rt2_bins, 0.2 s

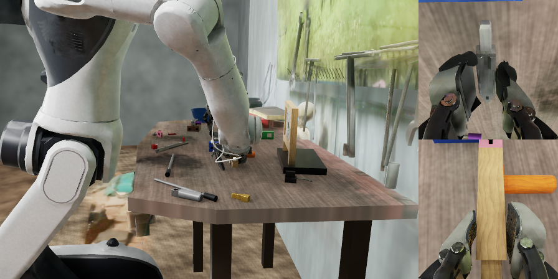R 405 -21 24, 10 86 -50, 99 -12 0, 28. L 374 183 43, 0 0 -100, -99 11 0, 16. Camera 214 -1083 336, 10 97 -24, 99 -11 0

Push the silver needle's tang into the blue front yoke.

0 128 128 128 128 128 128 255 129 127 123 127 128 127 255
